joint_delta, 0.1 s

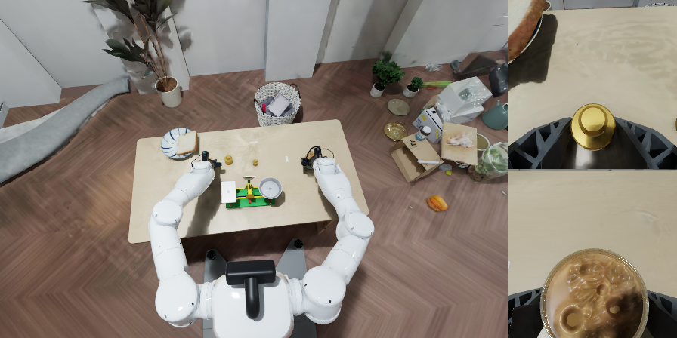R joints -30 -48 16 -52 82 31 -8, 651 -346 50, 64 2 -77, 3 -100 -1, 71. L joints 12 -68 28 -46 -123 14 21, 679 205 24, 65 1 -76, 2 -100 0, 37. Camera 1 -6 1289, 44 -2 -90, -5 -100 0

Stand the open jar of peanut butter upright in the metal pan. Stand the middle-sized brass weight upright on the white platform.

R501502501496501501498460 L497503499495500500501463
